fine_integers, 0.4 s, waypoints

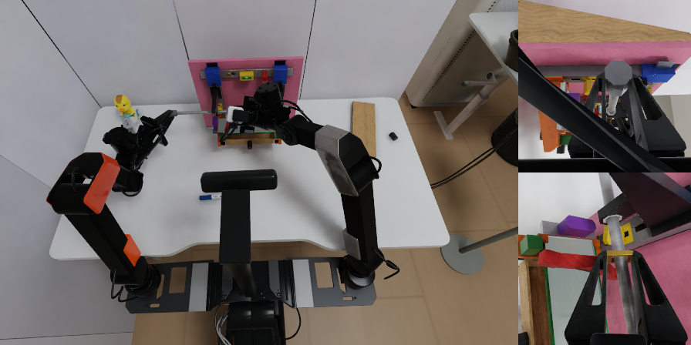R 426 37 181, 55 76 -35, 70 -19 69, 19. L 430 225 176, 86 -51 1, 0 1 100, 19. Camera -147 -32 806, 49 -1 -87, -5 -100 -1
42620,3669,18063,-16047,-19516,-17470,1935,43009,22452,17557,14052,8087,8019,1870

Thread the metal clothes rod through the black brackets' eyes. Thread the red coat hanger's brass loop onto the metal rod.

41732,3609,18744,-16049,-19514,-17472,3144,43019,22441,17569,14053,8085,8017,626
